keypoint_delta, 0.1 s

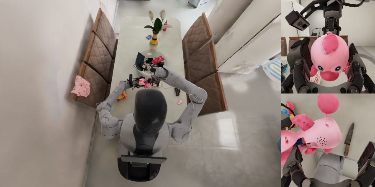R 119 1040 477, -29 96 5, 96 29 -6, 120. L 49 1005 482, 90 -45 -1, 0 2 -100, 70. Camera 1272, 1 94 34, 100 -2 0

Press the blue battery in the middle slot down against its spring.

R506501498488491498494503501 L504496499496496537498497454
